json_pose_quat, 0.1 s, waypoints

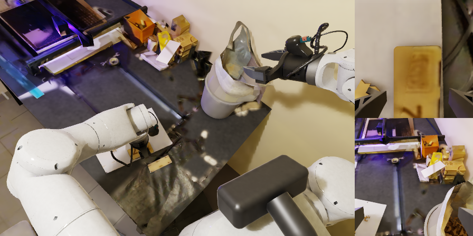R 361 -309 462, 78 23 -58, 27 -96 -1, 89. L 399 17 32, 1 -14 -99, -100 -2 0, 69. Camera 68 182 940, 38 -35 -86, -43 -89 17
{"right": {"position": [0.361, -0.309, 0.462], "rotation": [0.066, -0.881, -0.122, -0.451], "gripper": 0.089}, "left": {"position": [0.399, 0.017, 0.032], "rotation": [0.047, 0.713, -0.697, 0.050], "gripper": 0.069}}

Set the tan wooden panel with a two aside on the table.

{"left": {"position": [0.399, 0.017, 0.018], "rotation": [0.047, 0.713, -0.698, 0.051], "gripper": 0.063}}
